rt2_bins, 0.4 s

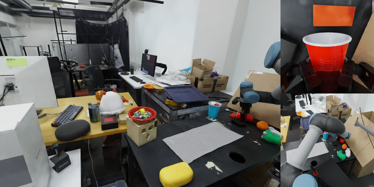R 426 -671 30, -15 -19 -97, -3 -98 20, 56. Camera 253 596 579, 71 -61 -34, -65 -76 1

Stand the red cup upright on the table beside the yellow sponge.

0 131 141 170 128 128 128 88
